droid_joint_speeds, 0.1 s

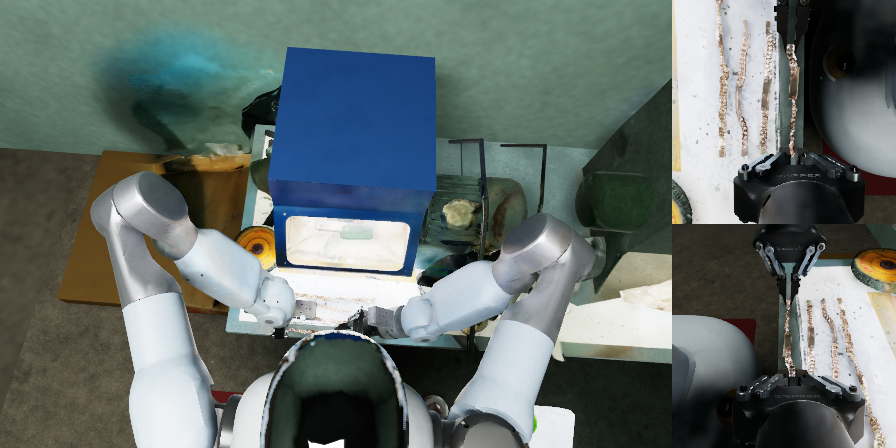R joints -151 -65 53 109 64 12 11, 254 2 14, 0 64 -77, 100 0 -1, 10. L joints -37 -66 121 -118 -80 36 -13, 252 138 15, 0 0 -100, -100 1 0, 8. Camera 17 8 1299, 39 1 -92, 7 -100 2

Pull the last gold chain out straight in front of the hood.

[0.00, 0.00, 0.00, 0.00, 0.00, 0.01, 0.00, 0.96, 0.00, 0.00, 0.00, 0.00, 0.00, -0.01, 0.01, 0.99]
